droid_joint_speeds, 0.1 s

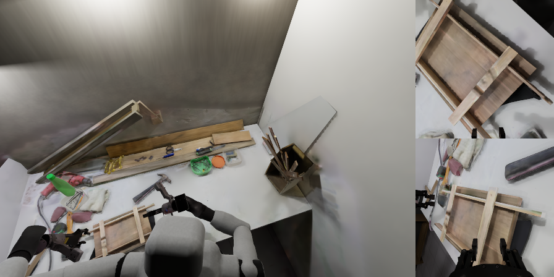R joints 39 7 -67 -92 108 43 -35, 277 244 109, -6 78 -62, 51 -51 -70, 37. L joints -36 121 88 -95 16 -48 -9, 149 551 101, 25 -28 -93, -89 32 -34, 38. Camera -47 -69 1232, 62 0 -79, 3 -100 3

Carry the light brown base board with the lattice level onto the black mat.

done
